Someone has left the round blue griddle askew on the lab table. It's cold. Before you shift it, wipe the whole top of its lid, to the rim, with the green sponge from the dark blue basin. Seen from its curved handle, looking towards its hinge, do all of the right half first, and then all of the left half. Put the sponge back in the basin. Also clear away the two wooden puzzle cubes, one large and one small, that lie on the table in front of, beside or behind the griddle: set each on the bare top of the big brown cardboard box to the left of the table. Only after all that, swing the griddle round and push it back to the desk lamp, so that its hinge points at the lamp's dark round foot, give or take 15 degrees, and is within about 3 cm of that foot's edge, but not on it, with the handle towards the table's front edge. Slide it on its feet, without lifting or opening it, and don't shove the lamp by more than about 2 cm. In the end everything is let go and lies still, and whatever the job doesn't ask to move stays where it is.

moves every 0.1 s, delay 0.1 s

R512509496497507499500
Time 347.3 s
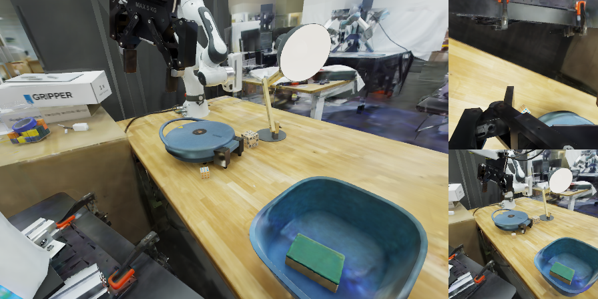C529 R464515335470595508416469545088e391422261

R523517492495515498500
R534526488492522498500
R540531484491525498500
R543533482490526498500
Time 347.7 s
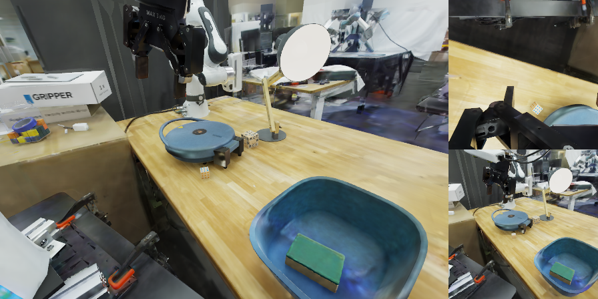C529 R471520334473596509424473559088e393420265

R544533482489526497500
R544531482489527497500
R545529482489527497500
R546527482490527497500
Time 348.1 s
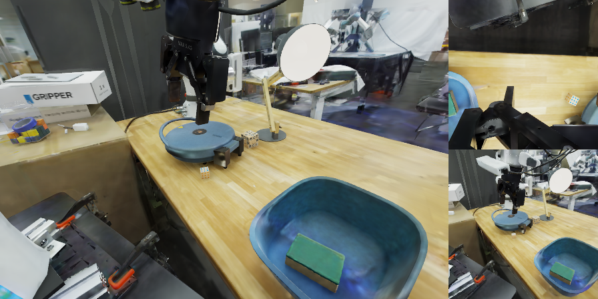C529 R480529331477597508440479577088e398417273

R546526482490527497500
R546527482491527497500
R546527483492527497500
R546527484492527497500
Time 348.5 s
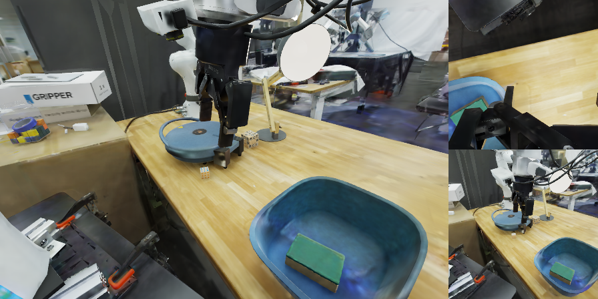C529 R492538327482598506462487592088e406416281

R546528485493528497500
R546528487494528497500
R546528488495529497500
R545528488496529497500
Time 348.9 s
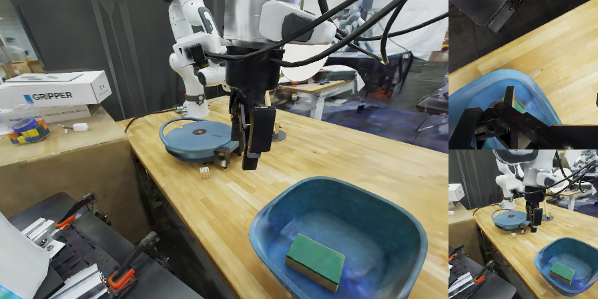C529 R504546322487599503486495599088e416417290

R546528488496529497500
R546529488497529497500
R546529488497529496500
R547529488497529496500
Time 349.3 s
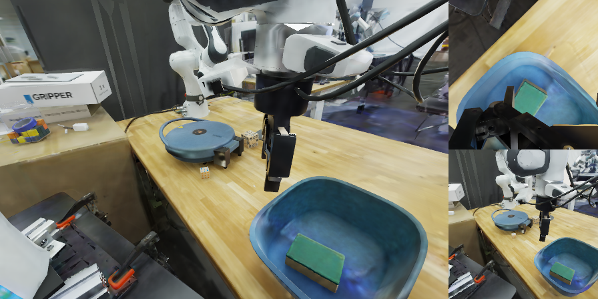C529 R515555319491600502514499599088e426419298

R546529487497529496500
R535521491498521497500
R533520492499519497500
R530517493500518497500
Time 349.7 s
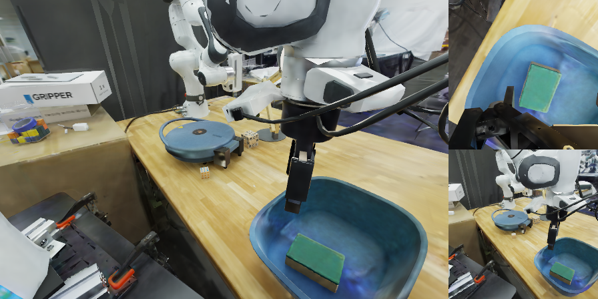C529 R525563315495600500537502593088e435424306

R529516493500518497500
R523511494500513498500
R520512496500511498500
R518511498500510498500
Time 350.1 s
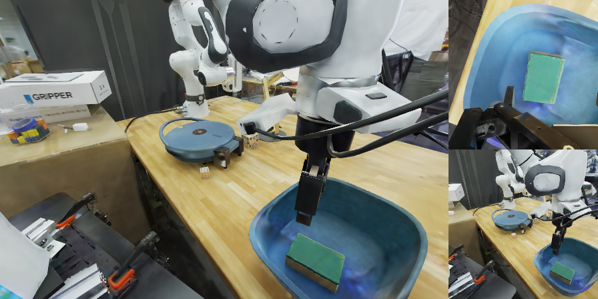C529 R531568313497600499549502587088e441428310

R516511499501509498500
R515510499501508499500
R514509499501507499500
R513509499501507499500
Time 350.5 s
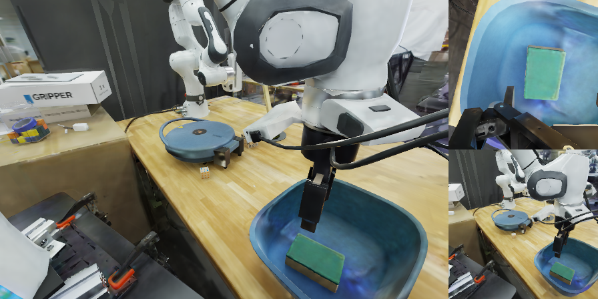C529 R534571312498600499554502584088e444430312

R513509500501507498500
R513509501502507498500
R511506502502506498500
R509503502502504499500
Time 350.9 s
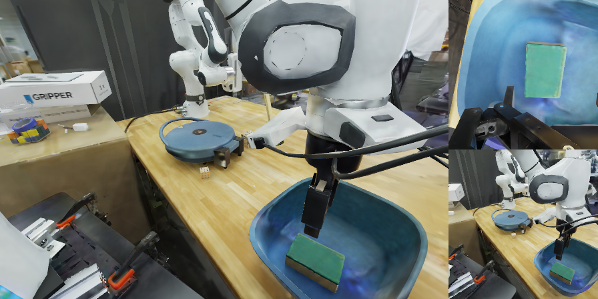C529 R535573312499600498557502582088e446432313

R508501502502504499500
R507500503502503499500
R507499503502503499500
R507500503502503499500
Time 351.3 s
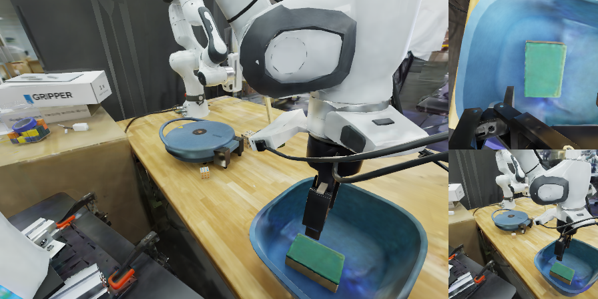C529 R536574312499600499558502582088e446432314

R506500502501503499500
R504500501
R502501500
hold
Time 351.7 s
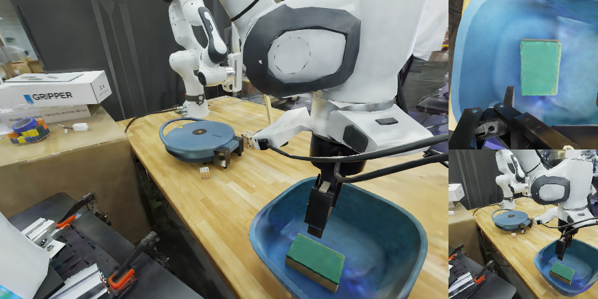C529 R537574312500600500560500580088e447433314

hold
hold
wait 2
R499514498
R499528496
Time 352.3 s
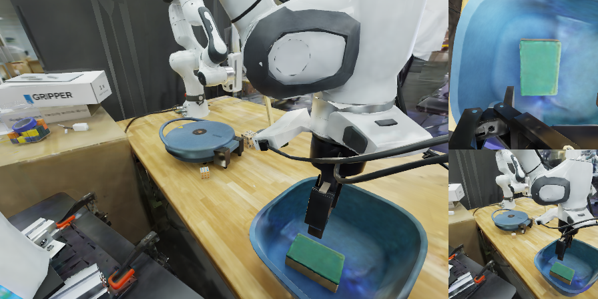C529 R538574312500600500560500580088e448433314

R498541494
R497548491
R499538492
R501533494
